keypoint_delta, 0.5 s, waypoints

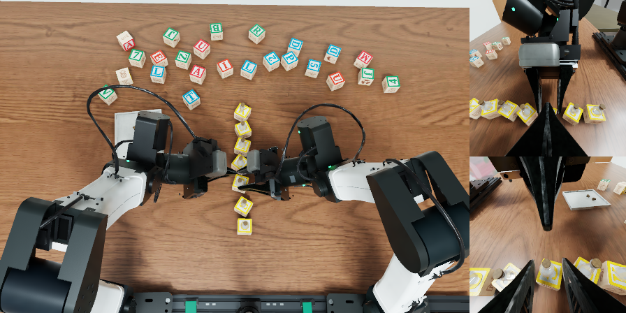R 32 823 243, -91 41 -3, -4 0 100, 34. L 3 773 243, 91 40 6, 5 4 -100, 0. Camera 877, 2 94 34, 100 -2 0

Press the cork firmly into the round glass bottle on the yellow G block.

R509460495496501520498489510 L458486511499501462499503522
